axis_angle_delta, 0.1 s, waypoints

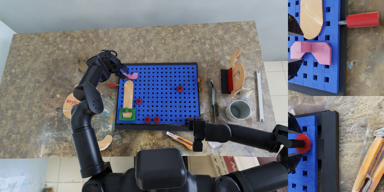R 306 -202 51, 33 -1 -94, 3 100 0, 35. L 609 208 80, -1 -35 -94, 100 -2 0, 42. Camera 145 -14 1127, 28 9 -95, 1 -100 -9

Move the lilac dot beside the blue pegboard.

right position: -0.5 0.0 1.0; rotation: 0.24 -0.18 -0.95 0.6; gripper: 3.5
left position: 0.0 -0.1 0.0; rotation: -0.96 0.19 -0.22 0.4; gripper: 4.3
